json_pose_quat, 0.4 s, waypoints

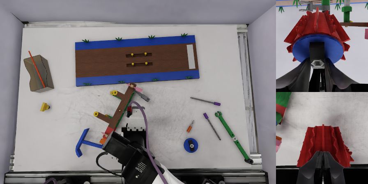R 224 -2 174, 35 -1 -94, 0 -100 1, 2. L 168 -2 152, 79 0 -62, 2 100 2, 17. Camera 310 -6 841, 13 -1 -99, 0 -100 1
{"right": {"position": [0.224, -0.002, 0.174], "rotation": [0.003, 0.984, 0.000, 0.179], "gripper": 0.002}, "left": {"position": [0.168, -0.002, 0.152], "rotation": [0.437, 0.014, 0.899, 0.006], "gripper": 0.017}}

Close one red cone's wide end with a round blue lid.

{"right": {"position": [0.237, -0.002, 0.189], "rotation": [-0.062, 0.975, 0.048, 0.206], "gripper": 0.000}, "left": {"rotation": [0.436, 0.019, 0.900, 0.009], "gripper": 0.030}}
